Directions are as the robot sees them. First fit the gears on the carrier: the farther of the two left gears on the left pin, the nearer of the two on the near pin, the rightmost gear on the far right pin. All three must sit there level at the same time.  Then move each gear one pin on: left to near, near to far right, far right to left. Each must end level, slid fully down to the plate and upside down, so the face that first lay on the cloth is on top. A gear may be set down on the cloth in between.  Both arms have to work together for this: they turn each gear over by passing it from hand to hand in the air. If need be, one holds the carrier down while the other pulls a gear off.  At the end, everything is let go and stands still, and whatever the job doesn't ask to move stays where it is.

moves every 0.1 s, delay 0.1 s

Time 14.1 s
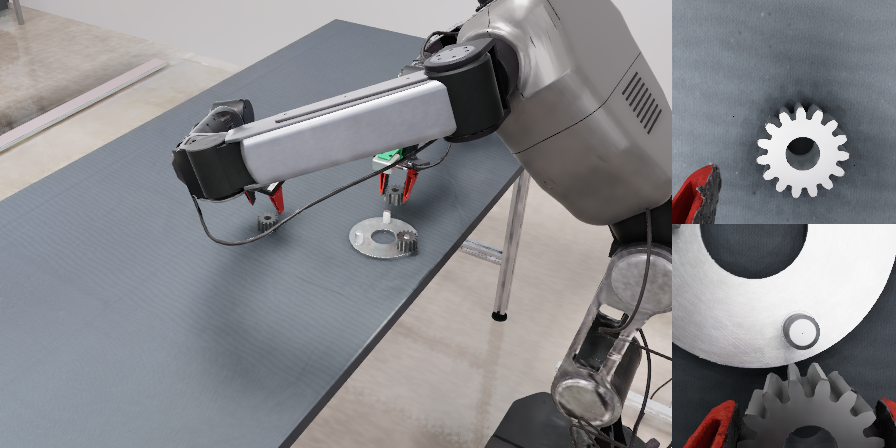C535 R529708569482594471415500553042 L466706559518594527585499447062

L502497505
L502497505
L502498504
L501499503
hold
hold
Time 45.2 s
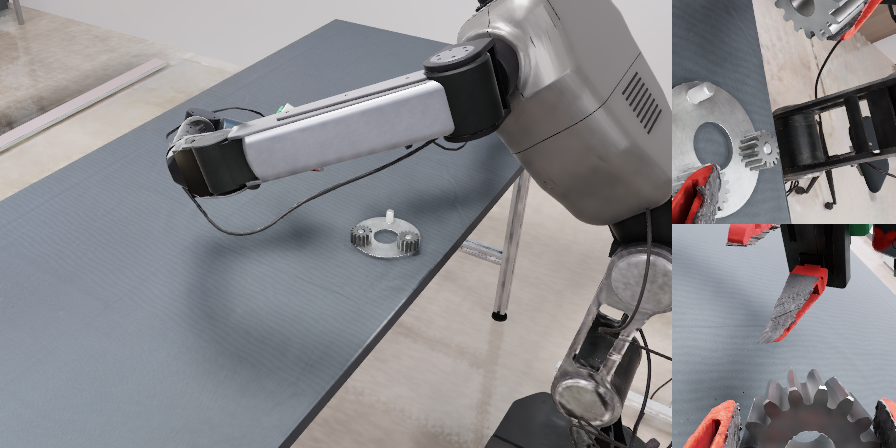C535 R507671565408512462461453579042 L495674555595521523530417452062

R471481477500493526490 L483485503511479466500
R478485484501495518490 L487487502510482471500
R484488489501497513490 L489490501508485475500
R492492494500498507490 L493494501506489483500
R496497497 L495497501504493489500
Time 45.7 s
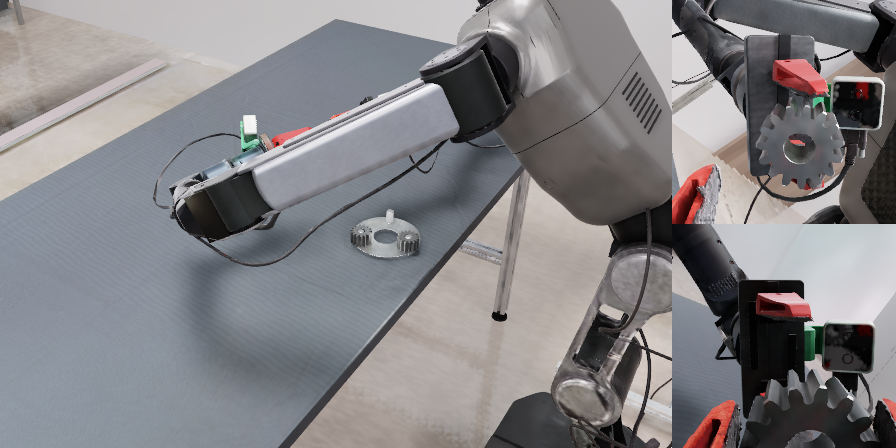C535 R498665558412486455470444577042 L488666556583472549506419442062

R499498499 L498498501502496494500
R499497499
R499497499
R499497499
R499498499
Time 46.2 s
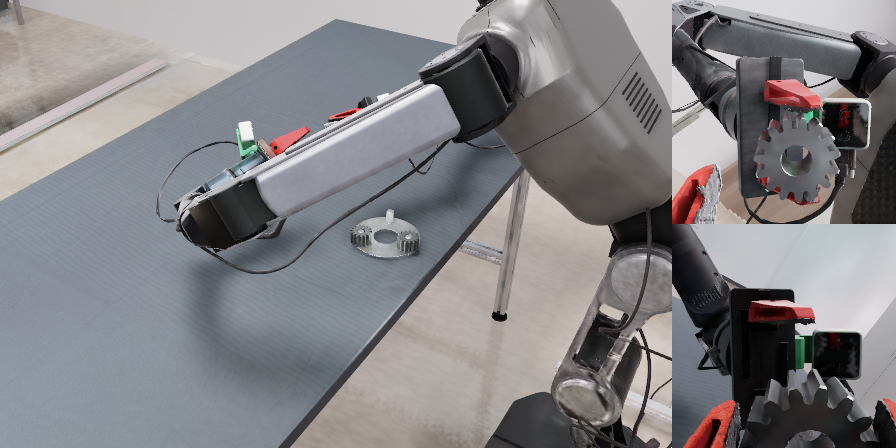C535 R497665558412486455470443577042 L487666556580467551504419441062

hold
hold
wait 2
L511499503
L523498507
L528498506500501500494
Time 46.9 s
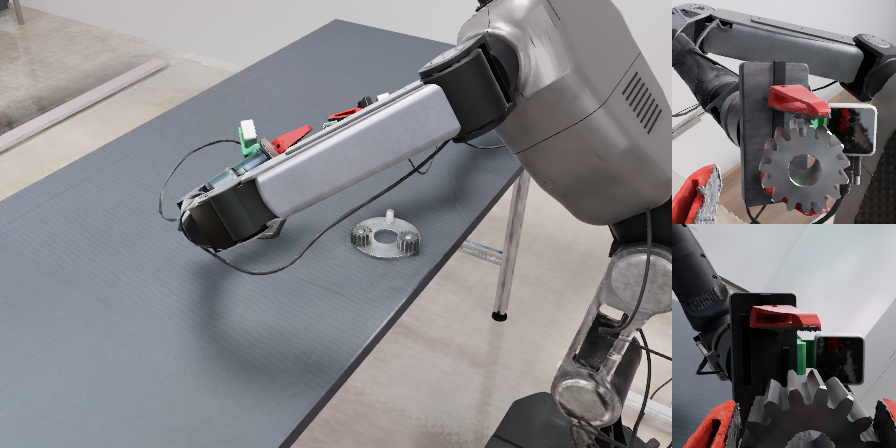C535 R497665558412486455470443577042 L491665558579467551505419441062

L526498505500501500494
L518499503
L513499501
L505500500
L501501499
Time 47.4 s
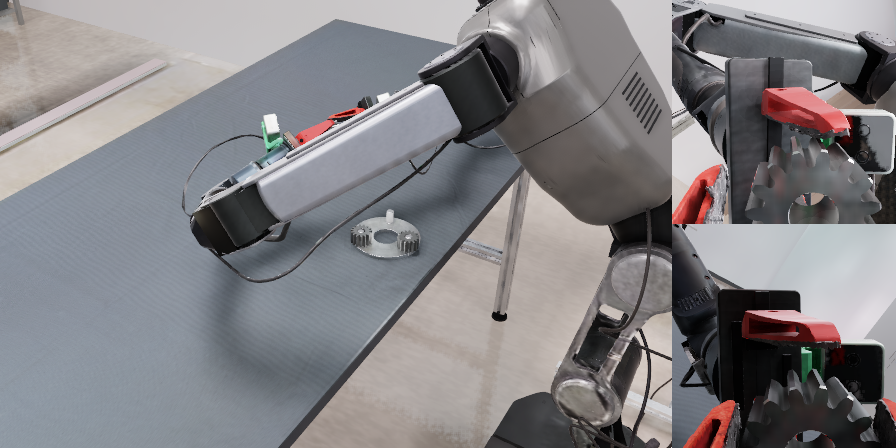C535 R497665558412486455470443577042 L499664560579466551504419441057

L499502499500500500470
L500501499500500500470
L500501499500500500483
L500501499500500500486
L500501499500500500486
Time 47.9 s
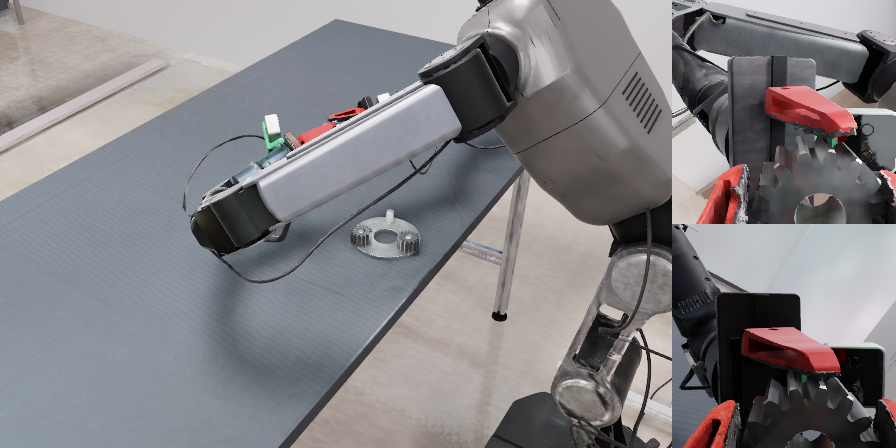C535 R497664558412485454470443577042 L499664560579467551504419441042

L500501499500500500486
R500500501500501500522
R500500501500501500522
R501501500500500500516
R501502499 L499497501
R500502500 L499496501
